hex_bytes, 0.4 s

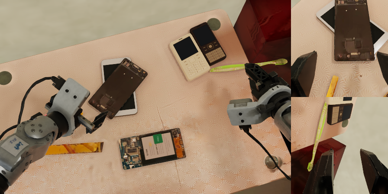R 216 624 268, -24 57 79, -38 -80 46, 34. L -121 685 225, 45 65 61, 80 1 -60, 78. Camera 735, 0 94 33, 100 0 0

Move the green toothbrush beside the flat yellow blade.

6F67718B29B67059329326F46C05EE7C683381A001
